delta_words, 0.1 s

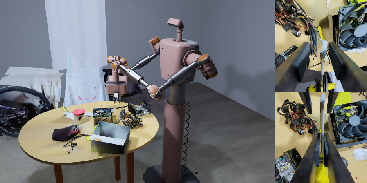R -152 679 1748, -2 90 -44, -100 0 4, 5. L -149 692 1682, 1 98 21, -100 0 4, 30. Camera 872, 0 34 94, 100 0 0

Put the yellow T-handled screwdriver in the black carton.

R right 0 tipaway 0 close 5 L right 0 close 3
